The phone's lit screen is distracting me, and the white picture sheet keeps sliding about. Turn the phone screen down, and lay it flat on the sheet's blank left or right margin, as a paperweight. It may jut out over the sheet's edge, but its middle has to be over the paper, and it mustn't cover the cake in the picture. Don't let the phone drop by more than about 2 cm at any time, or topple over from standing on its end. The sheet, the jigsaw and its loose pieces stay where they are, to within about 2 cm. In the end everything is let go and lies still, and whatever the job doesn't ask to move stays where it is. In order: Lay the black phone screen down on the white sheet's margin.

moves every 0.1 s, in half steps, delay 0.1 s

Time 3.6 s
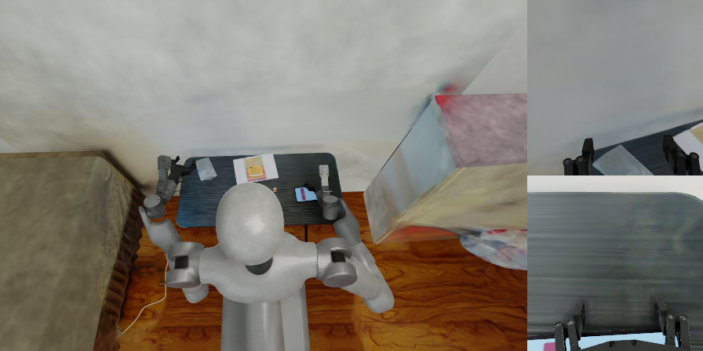C562 R551801396492563577599500510071e586759270 L405748398525526593597496475070e417775278

R502508480
R507502469498510500500
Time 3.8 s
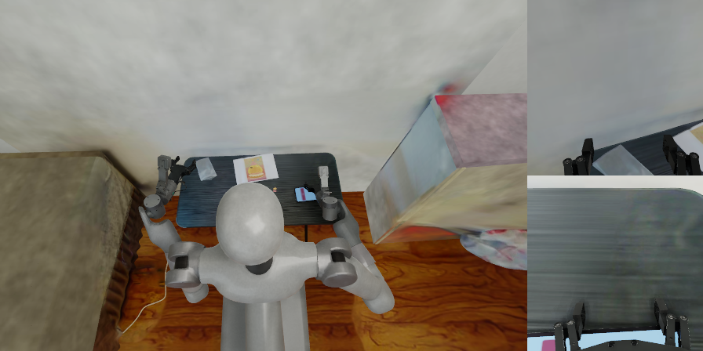C562 R551802394492563577599500510071e586758268 L405748398525526593597496475070e417775278

R514502462498520500500
R511504451498528502500
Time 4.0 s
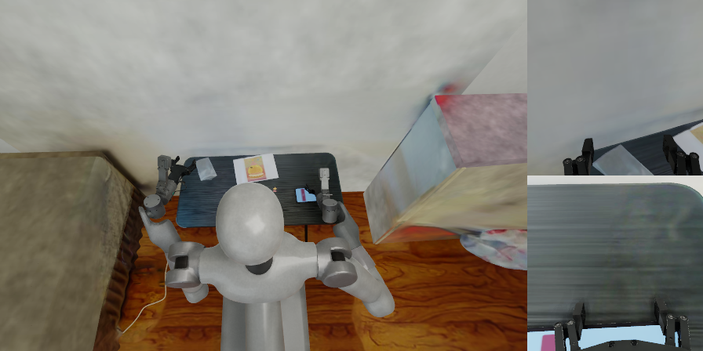C562 R553802391498564577600500503071e584759265 L405748398525526593597496475070e417775278

R510504443500532502500
R506504439500534502500
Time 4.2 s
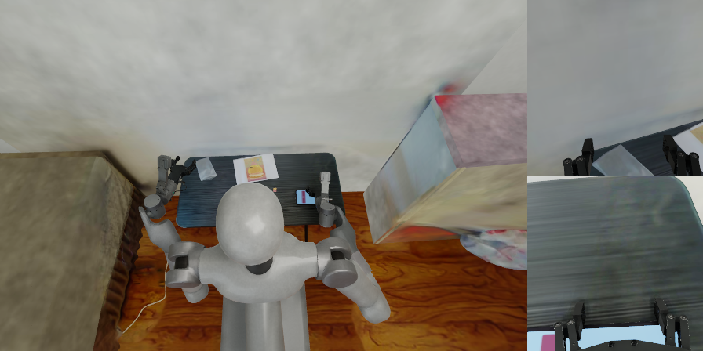C562 R554802386507563577600500491071e579761259 L405748398525526593597496475070e417775278

R501504438498534502500
R495506436498532502500
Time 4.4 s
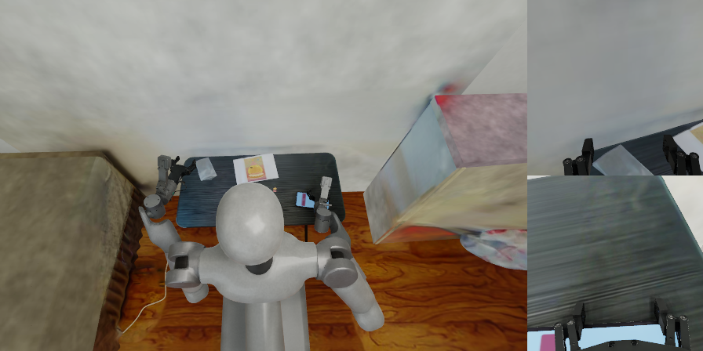C562 R555801381514563576598500482071e575762255 L405748398525526593597496475070e417775278

R493504438498532502500
R489506437498532502500
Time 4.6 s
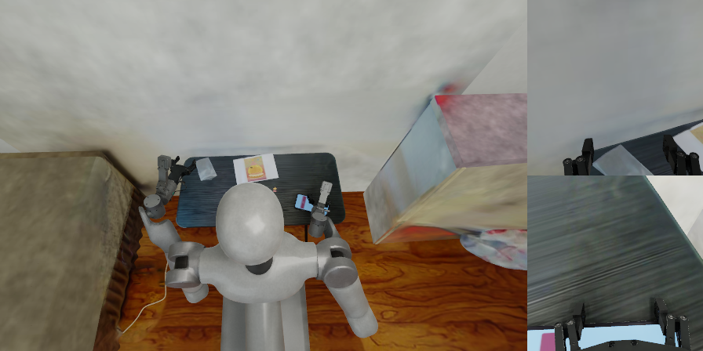C562 R556802373526563573594500467071e567763250 L405748398525526593597496475070e417775278

R486504439498532502500
R479506438498532502500
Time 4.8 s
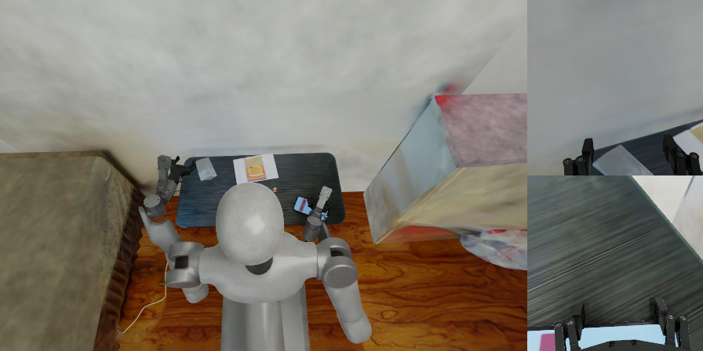C562 R555801369532563571591500459071e562763247 L405748398525526593597496475070e417775278

R478504440500532502500
R477504450498528502500
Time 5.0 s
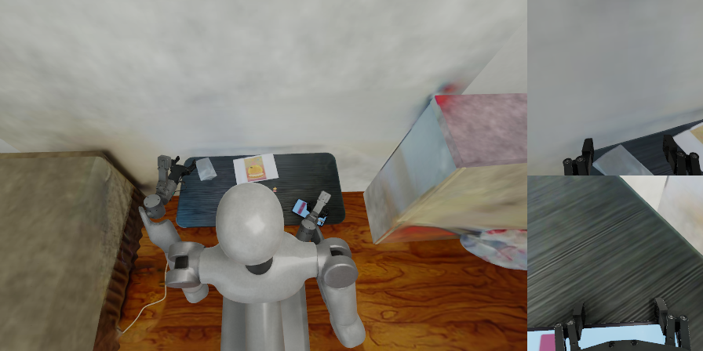C562 R554801363541563566585500448071e556763244 L405748398525526593597496475070e417775278

R477506458498524502500
R481506470500516502500e446496484
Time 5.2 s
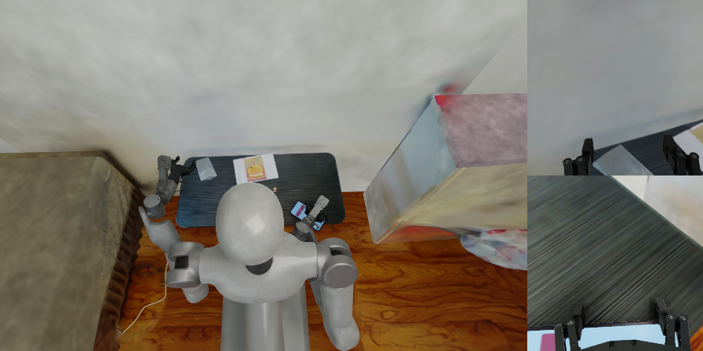C562 R553801358547563562580500439071e550763242 L405748398525526593597496475070e417775278

R483506476498512502500e454494485
R490506485498508500500
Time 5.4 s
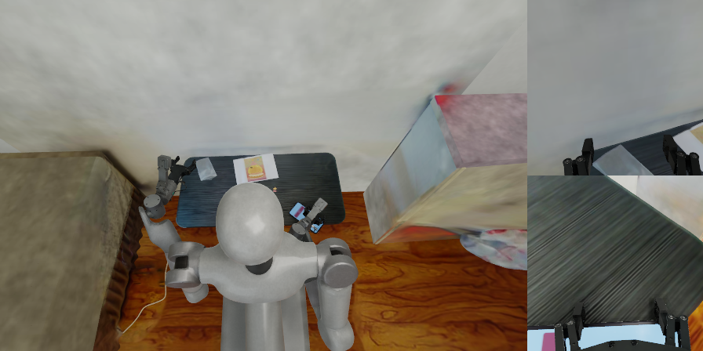C562 R551802354550563559575501434071e545763241 L405748398525526593597496475070e417775278

R496504496
hold
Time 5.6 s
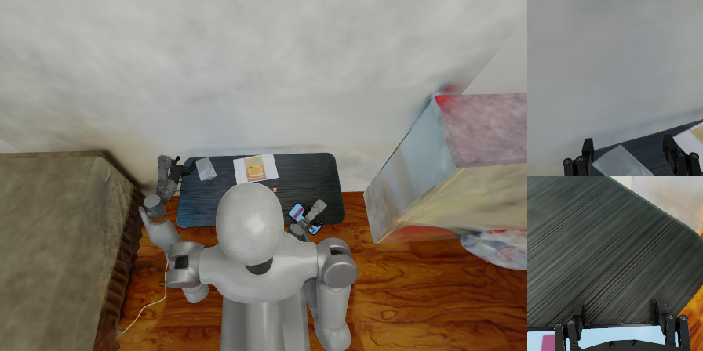C562 R550802354551563558575500434071e544763240 L405748398525526593597496475070e417775278

hold
hold
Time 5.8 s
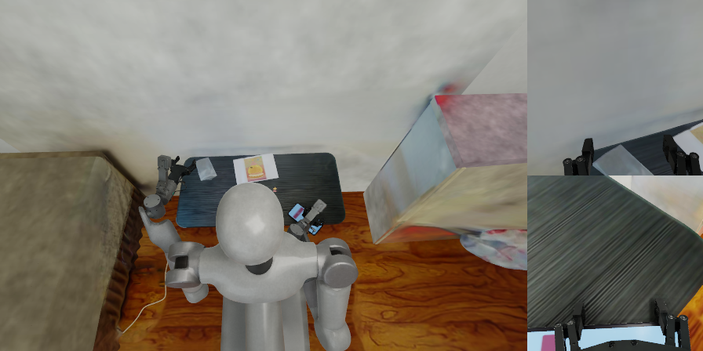C562 R550802354551563558575500434071e544762240 L405748398525526593597496475070e417775278

R500480500506490497500
R502458500512482495500
R507448493529478493493
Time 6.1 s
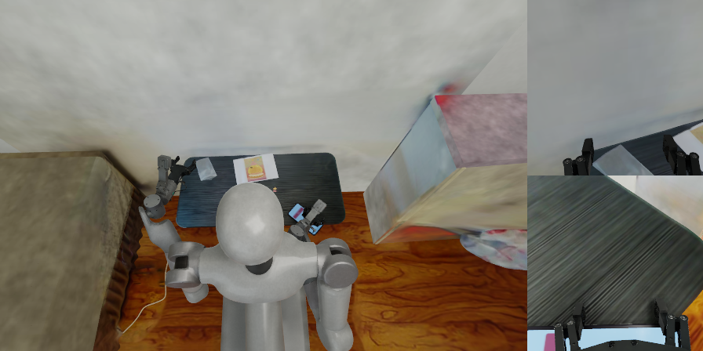C562 R550799354549561562578501437071e547761238 L405748398525526593597496475070e417775278

R507452489543474491493e592422440
R505470471542468502490e604398439
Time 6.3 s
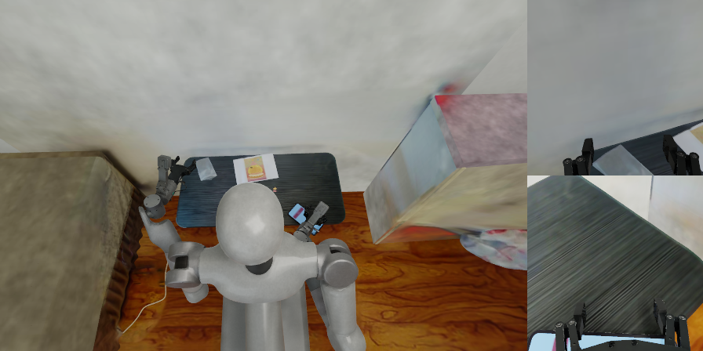C562 R551792355543546577584510447066e558753232 L405748398525526593597496475070e417775278

R506482463538468514493
R511490457527466525490
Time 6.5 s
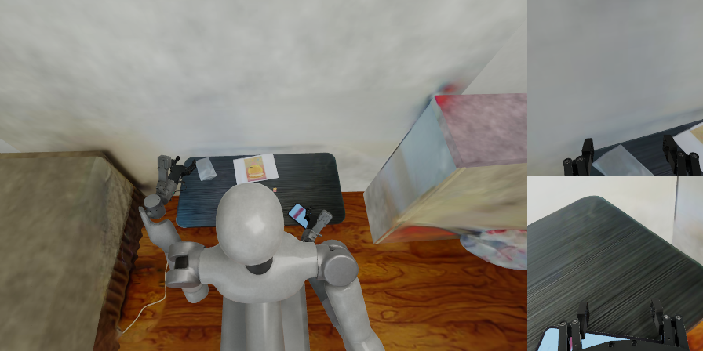C562 R551789352531535588588523459061e569742228 L405748398525526593597496475070e417775278

R511498457518462532493
R513498456510462537491
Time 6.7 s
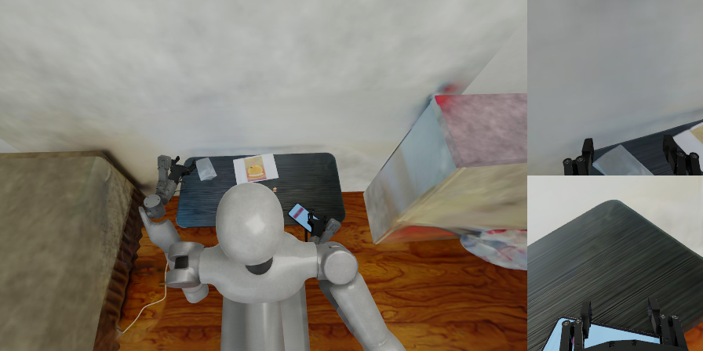C562 R551789349519533593589535470057e578733227 L405748398525526593597496475070e417775278

R515500456504464540494
R516502458506464542492
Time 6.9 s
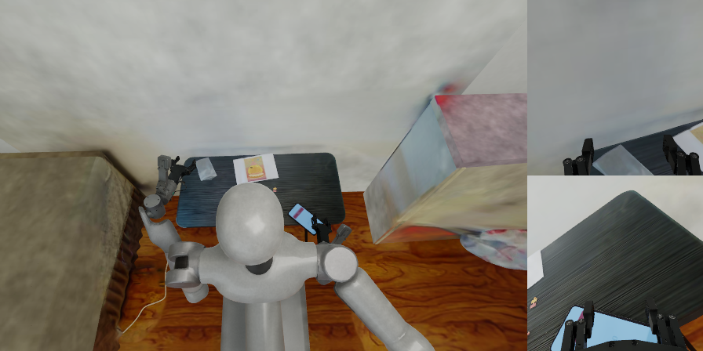C562 R552789345502531595585550482052e590721231 L405748398525526593597496475070e417775278

R518504458508466541495
R520508460507466544494e544452556
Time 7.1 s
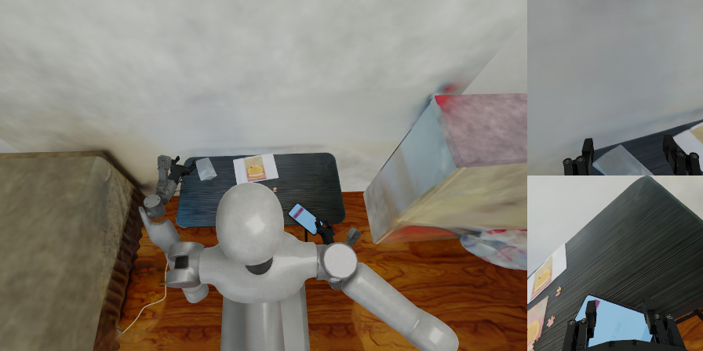C562 R553788341486527595577563494047e599712239 L405748398525526593597496475070e417775278

R522508459503466546500e521476530
R520512464499466548495
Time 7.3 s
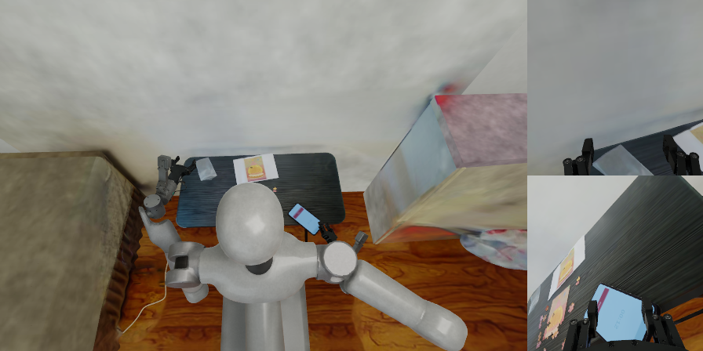C562 R555789336466519592561579506044e603708244 L405748398525526593597496475070e417775278

R521516470495468547500
R512522481491470545500
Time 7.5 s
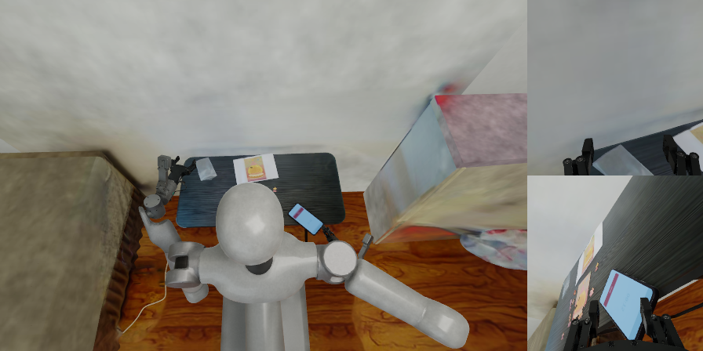C562 R556790333456515588549586510042e604708245 L405748398525526593597496475070e417775278

R508528485489470545500e509548527
R499538494485470544500e501568526
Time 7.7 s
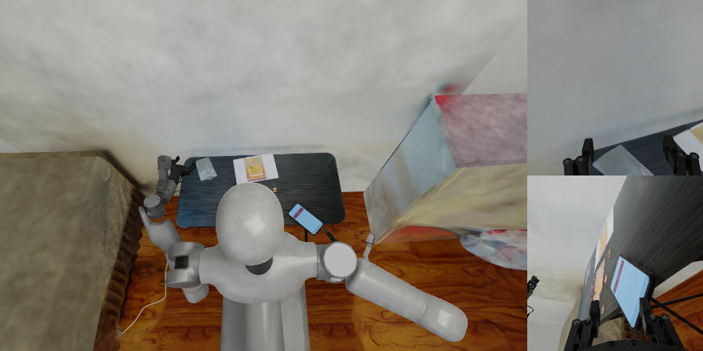C562 R557793330444510582532594511041e605711249 L405748398525526593597496475070e417775278

R497546506483472544500
R493538511485478534500
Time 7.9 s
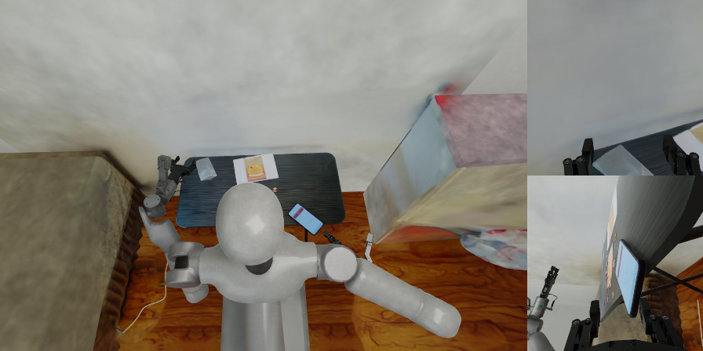C562 R556799329432504573510599505041e605720252 L405748398525526593597496475070e417775278

R493530513488484523500
R495514509493492513500
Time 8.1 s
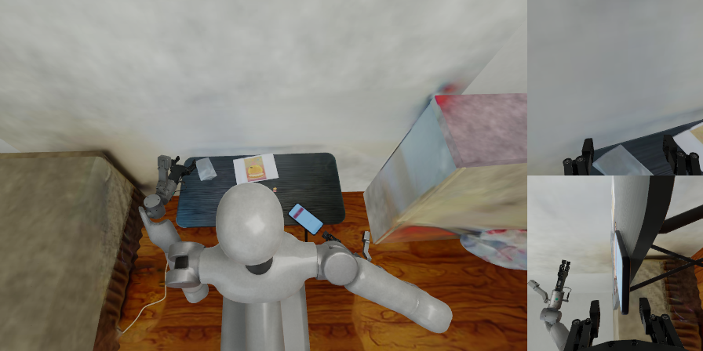C562 R556801330428501570503600501041e604724254 L405748398525526593597496475070e417775278

R499504506e494514497
Re495506492
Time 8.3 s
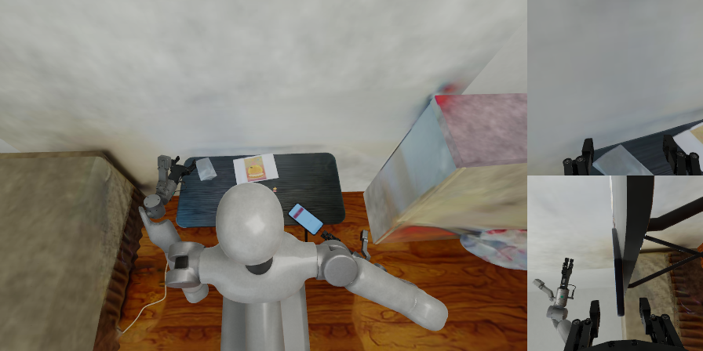C562 R555802330427500568500600499041e604727255 L405748398525526593597496475070e417775278

hold
hold
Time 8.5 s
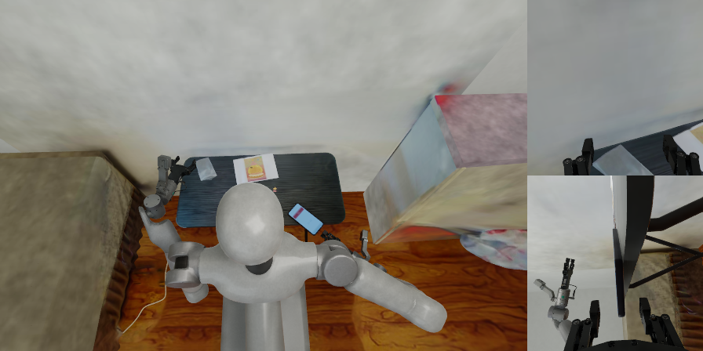C562 R555802331427500568499600500041e603728254 L405748398525526593597496475070e417775278

hold
R487500509
R476502521
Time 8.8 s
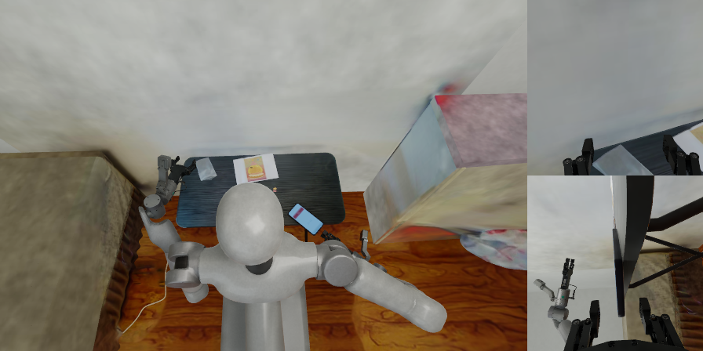C562 R555803331427500568500600499041e603728254 L405748398525526593597496475070e417775278

R469498529
R469496529
